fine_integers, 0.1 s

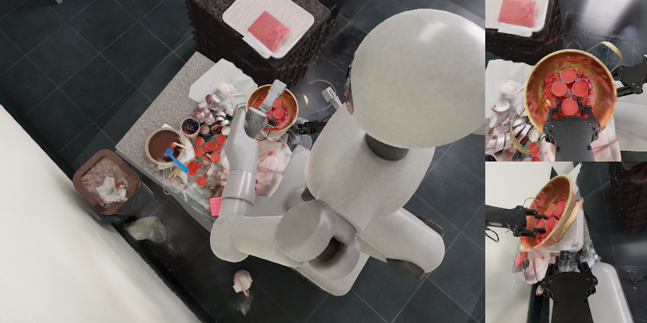R 178 -181 33, 77 36 -53, -4 -80 -60, 42. L 297 -127 79, 4 -50 -86, -100 -7 0, 44. Camera 110 317 1243, 14 -21 -97, -83 -56 1
17816,-18104,3341,-23099,4054,-10718,4177,29696,-12690,7948,19953,-18646,5437,4440

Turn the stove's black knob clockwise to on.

17779,-17450,4134,-25200,3213,-11163,4180,29664,-12547,7653,20010,-18650,5354,4524
